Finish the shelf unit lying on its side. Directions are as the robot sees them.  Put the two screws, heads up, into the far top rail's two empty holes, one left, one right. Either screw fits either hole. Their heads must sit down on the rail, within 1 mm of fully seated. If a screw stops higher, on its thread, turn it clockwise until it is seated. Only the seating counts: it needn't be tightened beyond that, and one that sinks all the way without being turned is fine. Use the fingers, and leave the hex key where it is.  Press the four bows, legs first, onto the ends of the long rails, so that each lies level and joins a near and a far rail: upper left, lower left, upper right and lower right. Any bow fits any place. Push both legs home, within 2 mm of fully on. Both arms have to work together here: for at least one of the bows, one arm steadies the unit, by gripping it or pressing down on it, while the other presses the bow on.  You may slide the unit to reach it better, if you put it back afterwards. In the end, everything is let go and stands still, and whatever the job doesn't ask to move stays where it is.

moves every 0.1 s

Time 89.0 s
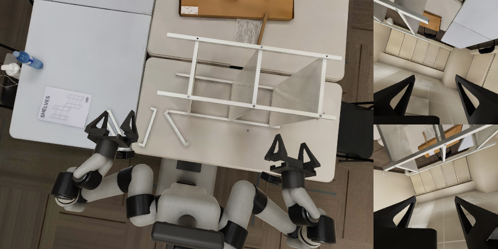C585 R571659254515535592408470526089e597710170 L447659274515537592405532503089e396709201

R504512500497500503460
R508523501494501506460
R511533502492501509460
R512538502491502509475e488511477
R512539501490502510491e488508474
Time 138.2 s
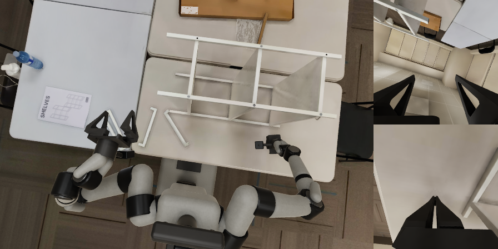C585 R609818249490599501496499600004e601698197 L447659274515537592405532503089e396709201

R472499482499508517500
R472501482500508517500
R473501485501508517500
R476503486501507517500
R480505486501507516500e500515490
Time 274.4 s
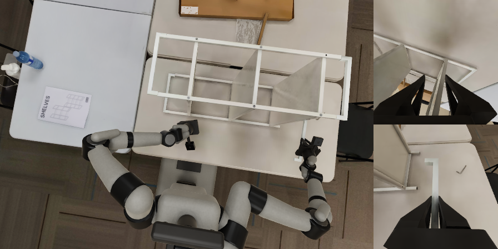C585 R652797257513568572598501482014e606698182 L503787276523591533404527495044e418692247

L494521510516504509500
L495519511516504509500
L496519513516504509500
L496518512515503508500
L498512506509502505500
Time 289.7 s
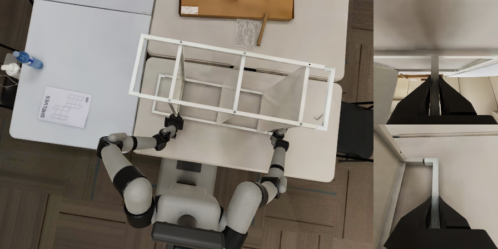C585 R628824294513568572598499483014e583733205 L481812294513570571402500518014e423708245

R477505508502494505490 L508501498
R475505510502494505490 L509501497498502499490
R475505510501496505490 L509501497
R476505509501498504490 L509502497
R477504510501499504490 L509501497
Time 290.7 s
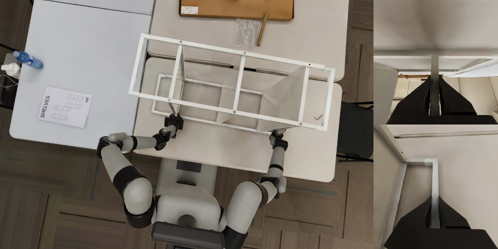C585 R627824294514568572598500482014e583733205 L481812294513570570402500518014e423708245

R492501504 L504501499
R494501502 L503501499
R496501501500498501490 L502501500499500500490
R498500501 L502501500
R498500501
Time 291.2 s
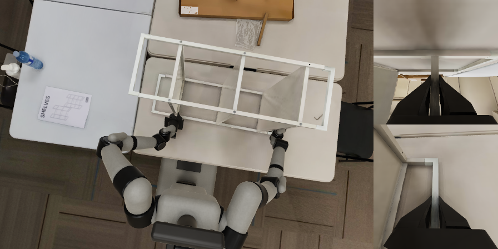C585 R627824294513568572598500482014e583733205 L481812294513570570402500518014e423708245

R497501501 L502501500
R497501501 L502501500
R497501501 L502501500
R497501501
R497500502 L502501500
R497500502 L502501500
R497501501
R497501501 L502501500
R497501501
R497501501 L502501500
R496501502 L502501500
R497500502 L502501500
R497500502 L502501500
R497500501 L502501500
R497500501500499501527 L502501500
R498500502500499500527 L502501500
R498500502501499500522
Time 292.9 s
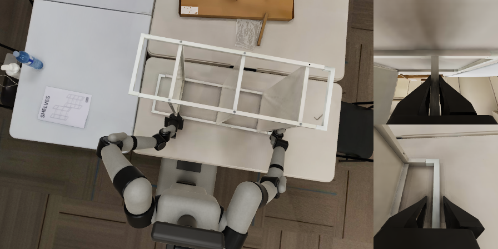C585 R627824295512568572599501483036e583733205 L481812294513570570402500518014e423708245

R499500500500500500505
L502501500
L502501500
R501502498 L502501500
R500499494 L502501500
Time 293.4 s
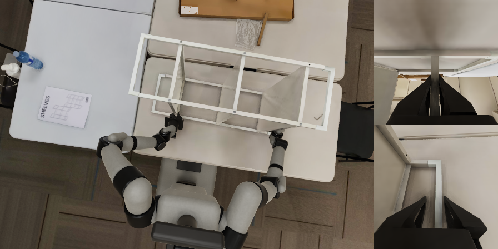C585 R625823295511567573599502484040e583733204 L481812294513570570402500518014e423708245

R500494491 L502501500
R500486481
R500480471 L502501500
R503484462503496499500 L502501500
R507491457507493499500 L502501500
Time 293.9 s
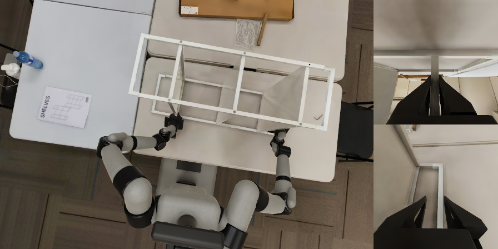C585 R623815286508563577599503487040e591729188 L481812294513570570402500518014e423708245

R506499462506494500500 L502501500
R500496466507495500500 L502501500
R494488470511494499500 L502501500
R495490475509495499500e499498472 L502501500
R491498469508498499500e494503471
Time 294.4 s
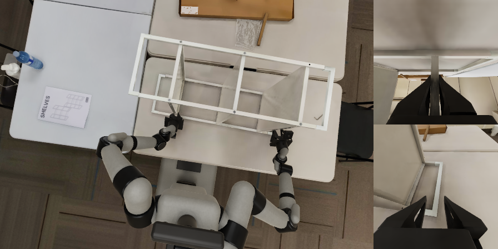C585 R623810271503550586600503495040e593727173 L481812294513570570402500518014e423708245

R481494471512499498500 L502501500
R480498475509499499500 L502501500
R481500476508501498500 L502501500
R479492482512503497500 L502501500
R479492488511502498500 L502501500
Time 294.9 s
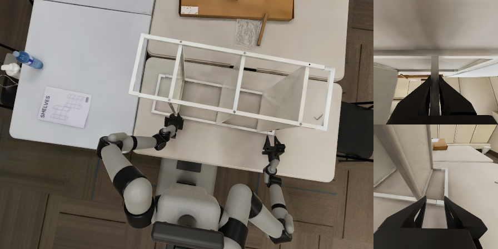C585 R612808261504532594600502495040e588729162 L481812294513570570402500518014e423708245

R480497490507503498500 L502501500
R480498494506505498500 L502501500
R480495498507504498500 L502501500
R483498497506503499500 L502501500
R488499497504503499500 L502501500
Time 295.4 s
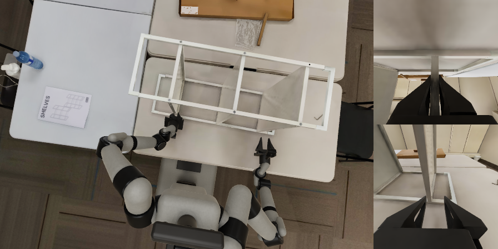C585 R603806258511523597599500489040e583734158 L481812294513570570402500518014e423708245

R490499501503503500500 L502501500
R493498504 L502501500
R494498505501502500500e501501503 L502501500
R496497506e501501503
R495497507501501500500 L502501500
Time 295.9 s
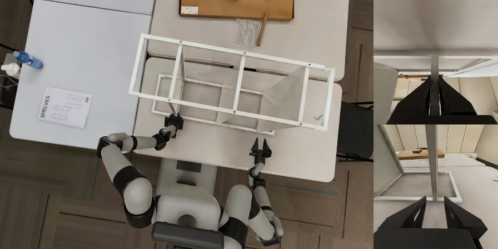C585 R599807258515522596599501485040e581735158 L481812294513570570402500518014e423708245

R498495508502502499500 L502501500
R498496506
R500497504 L502501500
R501498503 L502501500
R501499503 L502501500
R501499502 L502501500
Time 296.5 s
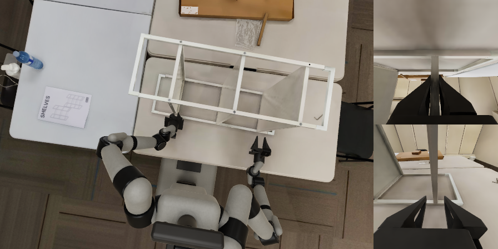C585 R598806260516520597599501483040e580736158 L481812294513570570402500518014e423708245

R501499502 L502501500
R500499502
R500499502 L502501500
L502501500
L502501500
L502501500
L502501500
L502501500
L502501500
R501502509 L502501500
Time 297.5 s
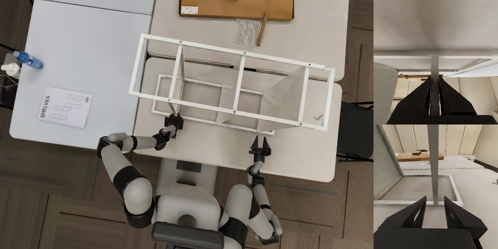C585 R599806261516520597599501483040e580737159 L481812294513570570402500518014e423708245

R501504518 L502501500
R501501520
R502499518 L502501500
R502501513e491509505 L502501500
R501502511e490509503 L502501500
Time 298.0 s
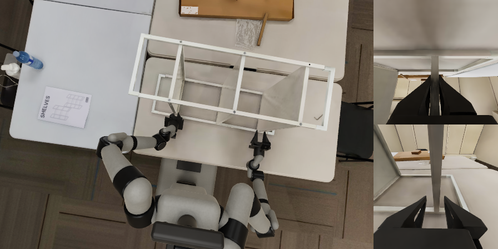C585 R599808269516520597599501483040e577740163 L481812294513570570402500518014e423708245

R502500508 L502501500
R502501506
R502499506 L502501500
R502500507 L502501500
R501500507 L502501500
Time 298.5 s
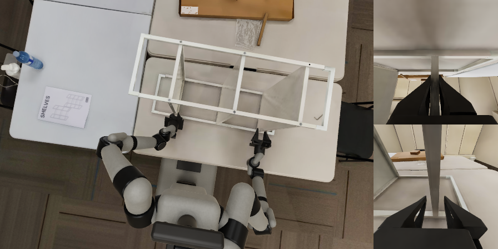C585 R600808272517520596598500483040e576742165 L481812294513570570402500518014e423708245

R500500507e494505502
R500500504500500501460e494504500
R502500500500501501460 L502501500
R501499499500500500475 L502501500
R499498501501499500486
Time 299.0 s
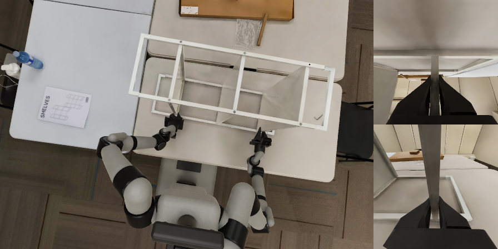C585 R601809273517521596598501482015e574743166 L481812294513570570402500518014e423708245

R499497501501499500486 L502501500
R499499500500499500486 L502501500
L502501500
L502501500
R499498500
R499498500
R499498501
R499497501 L502501500
R499497501 L502501500
R498497502
R498498502 L502501500
R499497501 L502501500
R499498501
R499497501
R499498501
R498497501 L502499500
R498497500 L501497500
R498495501 L501496500
R498494500 L500497499
R498493501 L500496498
R498492502 L500495499
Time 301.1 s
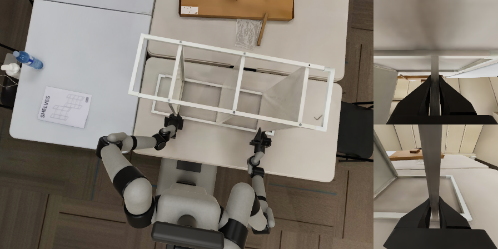C585 R600809273517522596599500483015e575743165 L481812294513571570402500518014e423707245

R500492503 L504493500
R502492504 L506492502501501499490
R503492504 L509493502
R505493504e496502499 L511493503
R508493505e496503500 L514492504
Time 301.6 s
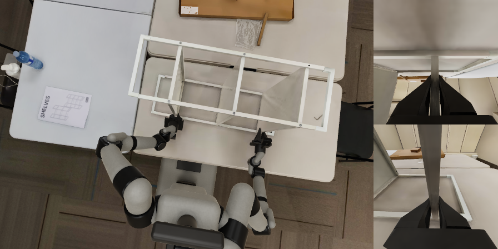C585 R600809272515523596599500484015e575743165 L481812293512571569402500518015e423707245

R511492506 L517492505501501498490
R512492507 L519492506501501497490
R514493508 L520492507502501497490
R515492508 L520492507502501498490
R515492508 L520492506
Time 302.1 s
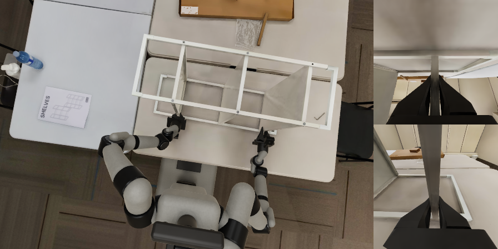C585 R604809274515523596599500485015e575743166 L485812294512571569401500517015e425708246

R514493508503500500490 L520492506
R514493508 L520492507
R514491508 L520492507
R514493507 L520492507502500498490
R514492508 L520492507
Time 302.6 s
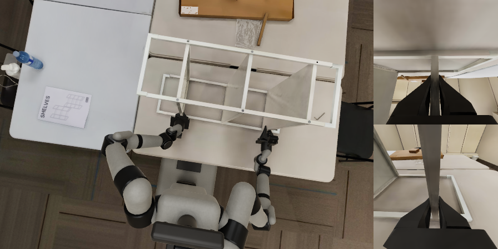C585 R609809276514523596599500486015e576743169 L489812295511571569401499516015e428710247

R514492508 L520492507
R514492508 L519492506
R514493508502500500490 L519492507
R514493508 L519492507
R514492508 L519492507
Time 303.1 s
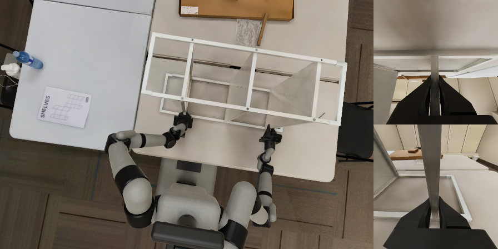C585 R613809277513523597599500486015e576743172 L493812296511571570401499516015e430711248

R514492507 L519492506501500498490
R514492507 L519492506e504505500
R514492507 L520492506e504505500
R514492507502500500490 L520492505502501497490
R513493507 L518493504
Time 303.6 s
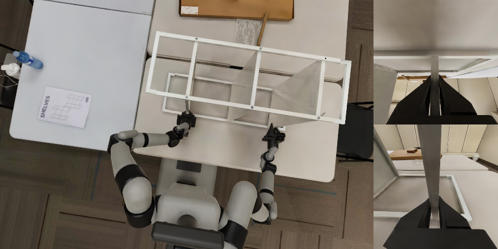C585 R617809279512523597599500487015e577743176 L498812297510571569401499515015e432713248

R513492507 L518493504
R511492506 L516493504
R510492505 L515493504
R507494504 L512494503501501498490
R505496503 L509496503
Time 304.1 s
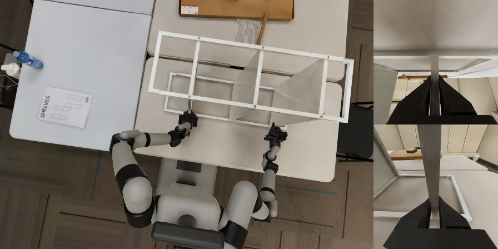C585 R620809280512523597599500488015e577743178 L500812298510571570401500515014e433714248

R502498502 L507498503501500499490
R500499502 L505500502
R499500502501499500490 L505499503
R499500501501499500530 L505498503501500499530
R500499501501500501530 L504498502500500499530
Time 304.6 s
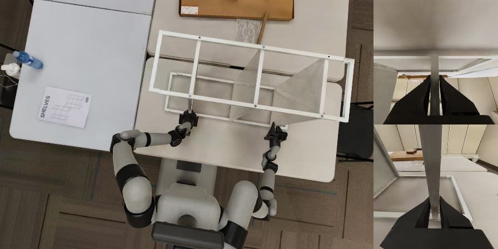C585 R620809281512521597599500487028e577744179 L500812298510571570401500515028e433715248

R500500500500500500525 L500500500500500500525
R500500500500500500506 L500500500500500500507
L498500501
L497500501
L497500501
L497500501
R500498493 L497495496
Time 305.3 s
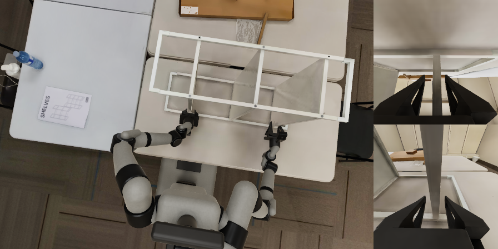C585 R619808281512521597599501487043e577744178 L501812298511570570401500515044e433714248

R499497486 L496490490
R498496478 L495485484
R502499471 L491483487
R499499474 L491483490
R499499481 L493486494
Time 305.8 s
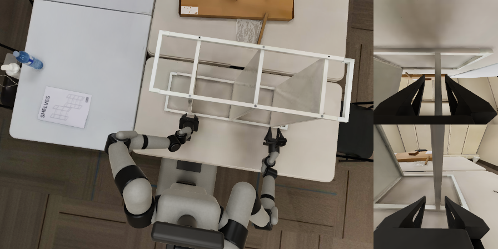C585 R617807273511521597599502488043e577742170 L501806291511571569401501515044e430711248

R501498485 L494489494
R502497488 L494491495
R502497489 L494492496
R502498490 L494493497
R502498491 L495493498
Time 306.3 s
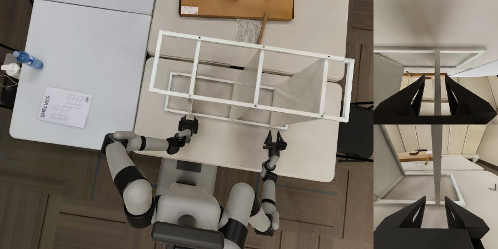C585 R617806268511521597599502488043e578741165 L500803288511571569401501515044e428708248

R501498492 L495494497
R501498492 L495493497
R502498492 L495494498
R503499495 L496496500
R503499497 L496498501
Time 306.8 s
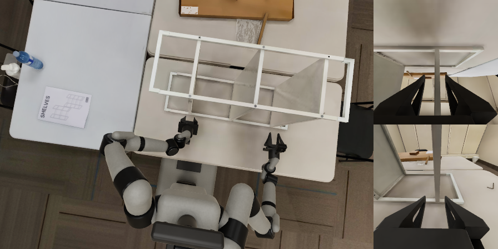C585 R617805265512521597599502488043e578740163 L500801286511571569401501515044e427707248

R502499499 L496498501
R502499499 L496498501
R502499499 L496498501
R502499499 L497498501
R502499499 L496498501
R502499499 L497499501
L498499501
L498499501
L498499500
L498499500
L498499501
L498499501
L498499501
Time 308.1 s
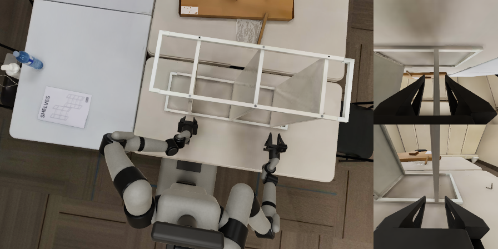C585 R617805265512521597599501487043e578740163 L499801286511571570401500515044e427707248

L498499501
L498499501
L499499501
L499499500
hold
hold
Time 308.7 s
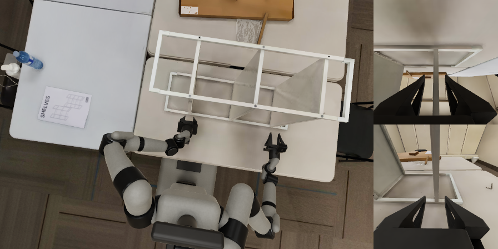C585 R617805265512521597599501487043e578740163 L499801287511571570401500515044e426707248

hold
hold
hold
hold
hold
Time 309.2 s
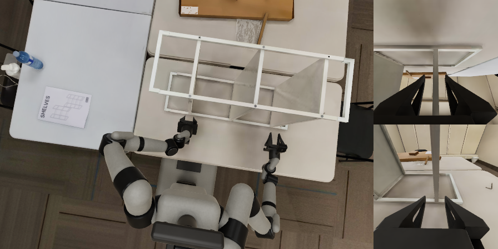C585 R617805265512521597599501487043e578740163 L499801287511571570401500515044e426707248

hold
hold
hold
hold
hold
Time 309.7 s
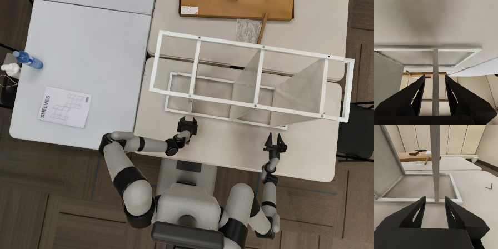C585 R617805265512521597599501487043e578740163 L499801287511571570401500515044e426707248

done
